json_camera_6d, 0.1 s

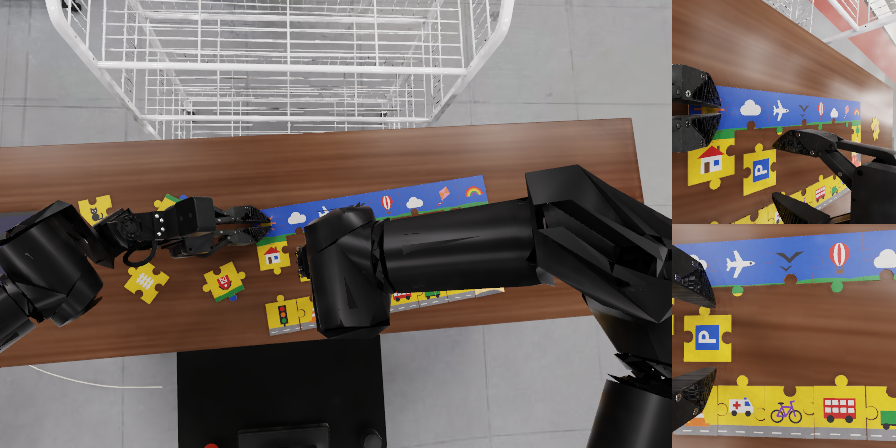R -24 65 865, -10 10 99, 16 98 -8, 61. L -122 1 869, 70 -5 71, 17 98 -10, 6. Camera 929, 9 -12 -99
{"right": {"position": [-0.024, 0.065, 0.865], "rotation": [0.982, -0.153, 0.114, 0.162, 0.983, -0.081], "gripper": 0.061}, "left": {"position": [-0.122, 0.001, 0.869], "rotation": [0.690, -0.188, -0.699, 0.166, 0.981, -0.100], "gripper": 0.006}}

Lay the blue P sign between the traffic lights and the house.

{"right": {"position": [-0.025, 0.066, 0.875], "rotation": [0.982, -0.152, 0.112, 0.162, 0.983, -0.084], "gripper": 0.061}, "left": {"position": [-0.125, 0.004, 0.873], "rotation": [0.699, -0.197, -0.687, 0.169, 0.980, -0.109], "gripper": 0.005}}
